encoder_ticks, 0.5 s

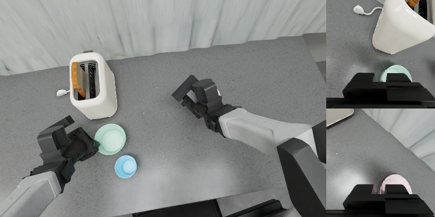R joints 9 120 61 7 2 -24, 444 -205 62, 61 6 -79, 45 -85 28, 3. L joints -2 115 56 3 10 -18, 399 196 61, 52 -20 -83, 13 -94 30, 3. Camera 249 -12 732, 31 -9 -95, -28 -96 0
2154,3411,2737,2132,2074,1771,3,2023,3361,2680,2077,2162,1847,3

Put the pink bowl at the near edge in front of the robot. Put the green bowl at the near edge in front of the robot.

2204,3253,2500,2267,2154,1857,0,2142,3276,2561,2120,2216,1920,0
